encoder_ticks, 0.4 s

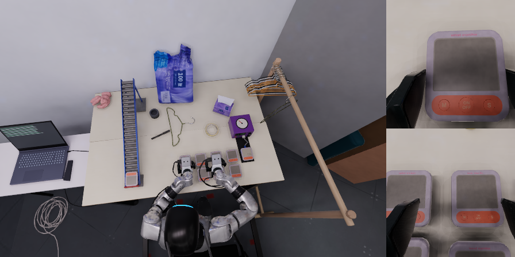R joints -37 -57 40 -16 90 33 -43, 356 -140 67, 74 13 -66, 16 -99 0, 82. L joints -34 2 -34 7 -60 34 73, 348 30 20, 73 15 -66, 17 -98 -3, 73. Camera 57 -45 1145, 42 3 -91, 4 -100 -2
1627,1401,2499,1870,3075,2421,1558,82,1659,2074,1657,2123,1371,2435,2876,73

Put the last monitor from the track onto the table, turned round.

1628,1396,2495,1868,3071,2420,1558,83,1658,2075,1652,2111,1374,2435,2874,83
